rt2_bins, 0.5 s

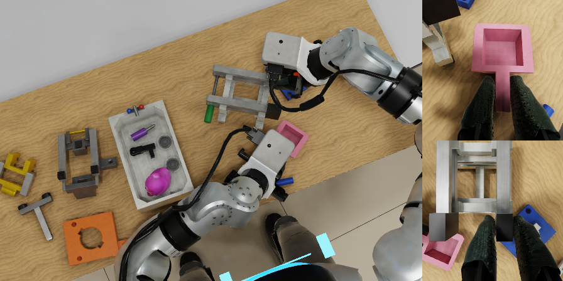R 348 -158 117, 27 41 -87, 83 -56 0, 14. L 237 -110 50, 38 -59 -71, -84 -54 -1, 12. Camera 85 78 951, 24 -10 -97, -38 -92 0

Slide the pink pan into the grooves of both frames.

0 128 128 128 128 128 128 255 129 163 140 125 128 176 255
